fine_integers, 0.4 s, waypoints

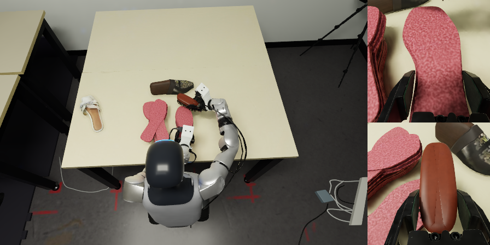R 430 -100 134, 47 71 -52, 81 -59 -8, 43. L 295 -61 77, 86 -9 -50, -18 -97 -15, 58. Camera -139 -43 1031, 46 -1 -89, -5 -100 -1
42960,-9977,13411,-21374,-10284,-11453,4273,29486,-6071,7737,-26604,3651,-15577,5780

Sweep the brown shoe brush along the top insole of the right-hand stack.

42996,-9882,13677,-21346,-10406,-11519,0,29485,-6070,7742,-26603,3625,-15567,4529
